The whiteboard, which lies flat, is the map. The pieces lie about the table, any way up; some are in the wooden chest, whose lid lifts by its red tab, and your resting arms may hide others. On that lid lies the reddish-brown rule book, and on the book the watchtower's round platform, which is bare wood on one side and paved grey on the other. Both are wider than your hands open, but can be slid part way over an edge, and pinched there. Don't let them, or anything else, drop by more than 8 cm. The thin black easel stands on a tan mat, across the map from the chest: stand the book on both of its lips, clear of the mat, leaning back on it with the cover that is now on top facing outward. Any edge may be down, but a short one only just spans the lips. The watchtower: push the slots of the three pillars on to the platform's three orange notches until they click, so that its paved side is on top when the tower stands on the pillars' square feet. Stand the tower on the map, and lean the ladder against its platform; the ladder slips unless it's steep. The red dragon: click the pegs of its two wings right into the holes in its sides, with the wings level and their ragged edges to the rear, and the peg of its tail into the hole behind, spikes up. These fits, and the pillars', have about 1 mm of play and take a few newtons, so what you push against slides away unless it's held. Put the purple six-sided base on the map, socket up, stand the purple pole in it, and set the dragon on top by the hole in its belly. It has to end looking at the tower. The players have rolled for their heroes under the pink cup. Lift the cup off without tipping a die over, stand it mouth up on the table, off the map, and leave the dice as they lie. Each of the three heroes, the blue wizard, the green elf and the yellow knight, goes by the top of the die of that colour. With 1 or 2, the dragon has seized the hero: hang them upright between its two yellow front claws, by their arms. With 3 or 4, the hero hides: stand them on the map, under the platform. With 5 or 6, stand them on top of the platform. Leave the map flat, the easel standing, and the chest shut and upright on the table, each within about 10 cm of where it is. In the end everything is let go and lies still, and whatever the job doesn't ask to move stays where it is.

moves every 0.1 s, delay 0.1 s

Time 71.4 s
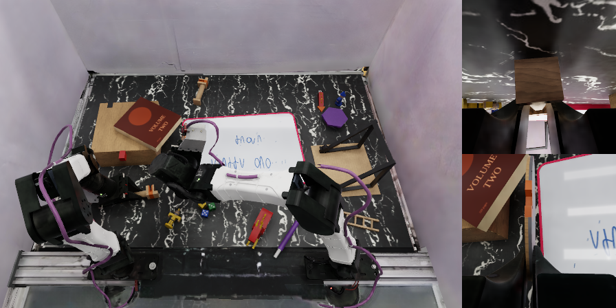C559 R469691367486538592597524505005 L431726346533594507480500598020

L500487500
L500474500
L504466501502501501490
L508462503504502502490
L516471503510504505490
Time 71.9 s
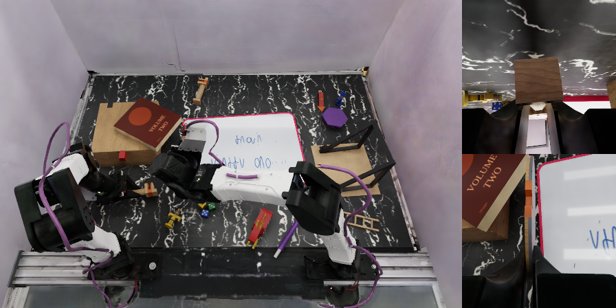C559 R469691367486538592597524505005 L431720347531594510481496598020

L522480502514505506490
L525488503518505508490
L526494504520505509490
L524496510522504510490
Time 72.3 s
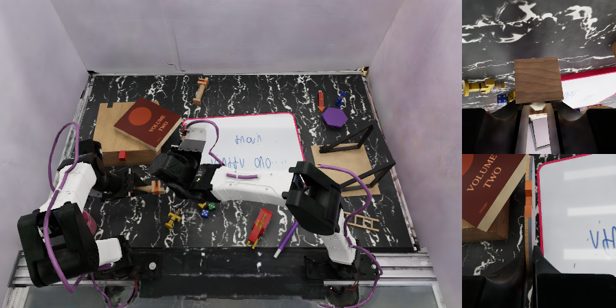C559 R469691367486538592597524505005 L439714345526594521491480598019

L522495515524504511490
L521494518525503511490
L520493520526502511490
L511494520519499508490
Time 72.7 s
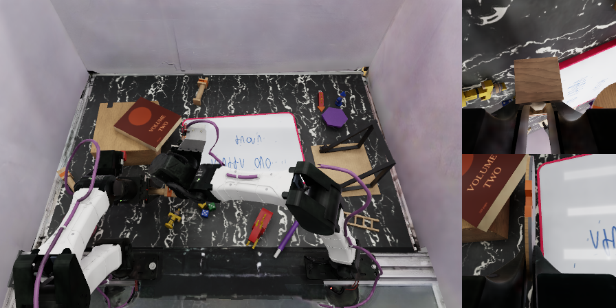C559 R469691367486538592597524505005 L449714345520590539504460591019

L509492522519498507490
L507491523519497507490
L509492520518499507490
L509486525515499505490
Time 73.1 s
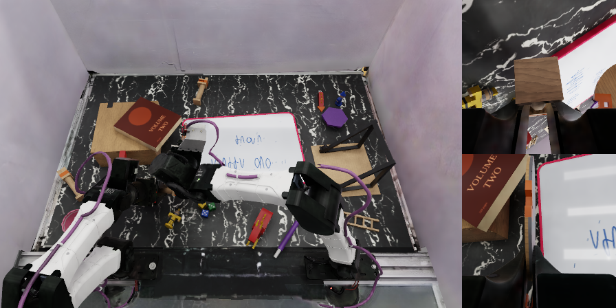C559 R469691367486538592597524505005 L454714346516584551512447584019

L504478534512496503490
L501481532509495501490
L501481528508496500490
L502480523509497499490
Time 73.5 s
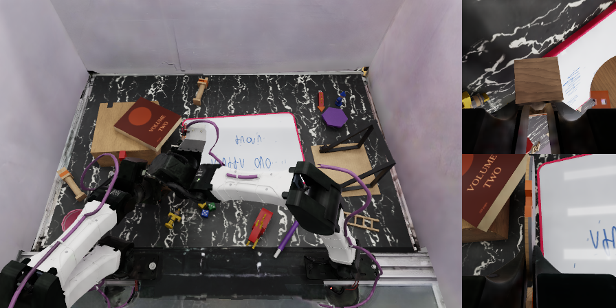C559 R469691367486538592597524505005 L455713349512582555515443581019

L502481519508498499490
L502481518508498499490
L502481518508498499490
L502483517507499499490
